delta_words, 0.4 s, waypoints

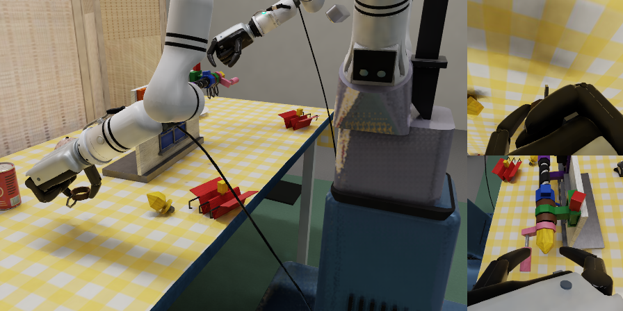R -31 169 1171, -21 70 -69, -92 9 37, 37, tips -7 71 134, -6 129 141, -14 89 85, -32 88 81, -51 93 79. L -282 335 676, 9 86 50, -99 1 17, 33, tips 14 68 134, 15 123 141, 20 86 84, 37 87 77, 55 94 72. Camera 391, 0 35 93, 100 0 0

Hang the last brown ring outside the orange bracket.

R tipaway 0 open 6i500500500m500500500l500500500 L right 33 up 33 away 46 tipaway 28 cw 2 tipright 6 close 33t500500500l500500500
